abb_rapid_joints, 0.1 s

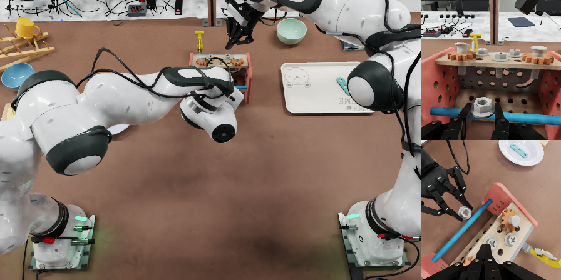R joints 33 35 -6 -77 37 112 -118, 592 -59 240, -17 47 -86, 75 63 19, 0. L joints -73 35 15 -105 82 136 -131, 496 -8 129, 86 5 -51, 5 -100 -1, 32. Camera -188 -2 1049, 44 2 -90, -1 -100 -2
T_ROB_R: MoveAbsJ [32.9,34.9,-6.0,-76.8,36.6,112.4,-117.7], vmax, fine, tool0;
T_ROB_R: g_MoveTo 0.0;
T_ROB_L: MoveAbsJ [-72.6,35.1,15.0,-105.4,81.5,135.8,-131.0], vmax, fine, tool0;
T_ROB_L: g_MoveTo 32.0;

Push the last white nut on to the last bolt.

T_ROB_R: MoveAbsJ [34.3,40.7,-6.0,-69.8,32.1,112.3,-121.5], vmax, fine, tool0;
T_ROB_R: g_MoveTo 0.2;
T_ROB_L: MoveAbsJ [-72.6,37.4,15.3,-102.0,83.5,136.9,-130.9], vmax, fine, tool0;
T_ROB_L: g_MoveTo 0.0;
